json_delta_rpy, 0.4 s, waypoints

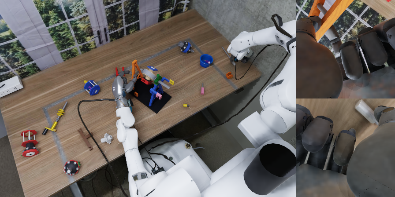R 425 -647 42, -1 1 -100, 22 98 1, 40, tips -61 -130 237, -60 -181 238, -24 -130 145, -1 -129 144, 15 -131 138. L 612 -20 143, 28 -93 -26, 95 30 -6, 10, tips -51 158 218, -51 177 218, -26 152 124, -7 162 127, 13 158 114. Camera -15 290 1093, 42 -27 -87, -54 -84 0

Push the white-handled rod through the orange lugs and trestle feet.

{"right": {"position": {"x": -2.5, "y": -1.9, "z": -28.5}, "rotation": {"roll": -0.4, "pitch": 0.7, "yaw": -0.3}, "index": {"index_x": 0.0, "index_y": -0.1, "index_z": 0.0}, "ring": {"ring_x": 0.0, "ring_y": 0.0, "ring_z": 0.1}}, "left": {"position": {"x": 0.0, "y": -0.2, "z": 0.1}, "rotation": {"roll": 0.1, "pitch": -0.1, "yaw": 0.0}, "grip": 0.00, "thumb": {"thumb_x": 0.0, "thumb_y": -0.1, "thumb_z": 0.0}, "index": {"index_x": 0.0, "index_y": 0.1, "index_z": 0.0}}}
